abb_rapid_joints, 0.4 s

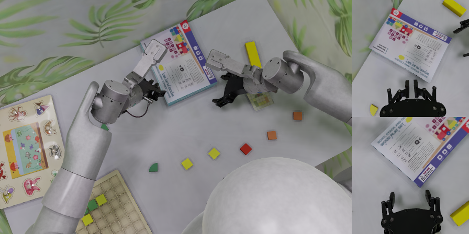R joints 6 53 -29 -111 36 55 16, 391 -191 56, 36 35 -86, 69 -72 0, 71. L joints -46 24 59 -88 -33 59 -22, 475 -10 104, 28 -48 -83, -86 -51 1, 10. Camera 120 92 1124, 23 -11 -97, -44 -90 0
T_ROB_R: MoveAbsJ [6.5,53.4,-29.2,-110.7,35.5,54.9,16.2], vmax, fine, tool0;
T_ROB_R: g_MoveTo 70.6;
T_ROB_L: MoveAbsJ [-45.6,24.4,59.1,-88.2,-32.6,59.3,-21.8], vmax, fine, tool0;
T_ROB_L: g_MoveTo 10.1;

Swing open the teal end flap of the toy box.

T_ROB_R: MoveAbsJ [8.0,54.7,-31.3,-110.6,38.1,54.0,14.4], vmax, fine, tool0;
T_ROB_L: MoveAbsJ [-57.1,14.3,73.9,-70.9,-31.5,50.4,-30.8], vmax, fine, tool0;
T_ROB_L: g_MoveTo 9.8;
